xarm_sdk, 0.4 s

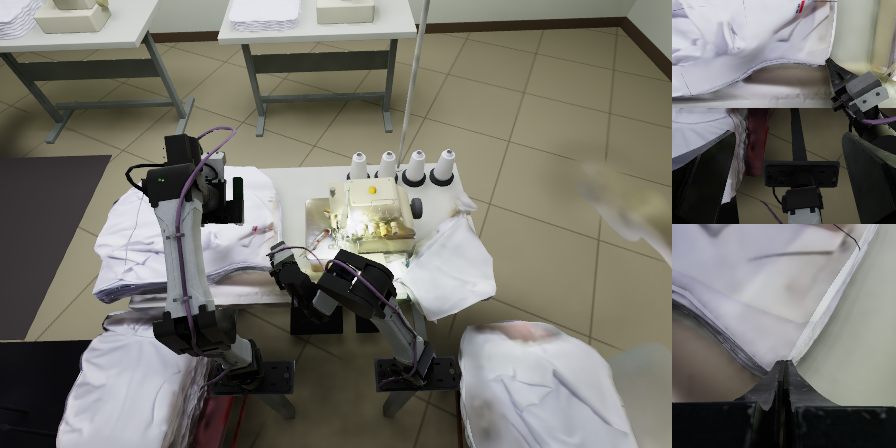R 314 165 18, 80 54 -25, 56 -83 3, 0. L 281 251 305, 49 0 -87, 0 -100 0, 87. Camera -195 -23 970, 57 1 -82, -2 -100 -2
right.set_servo_cartesian([314.5, 165.2, 17.8, 173.1, -75.5, 41.0])
right.set_gripper_position(0)
left.set_servo_cartesian([281.5, 251.0, 304.7, 179.9, -29.2, 0.1])
left.set_gripper_position(850)

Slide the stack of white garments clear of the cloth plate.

right.set_servo_cartesian([300.2, 212.5, 48.5, 202.1, -80.6, 26.0])
left.set_servo_cartesian([281.4, 251.0, 304.7, 179.9, -29.2, 0.1])
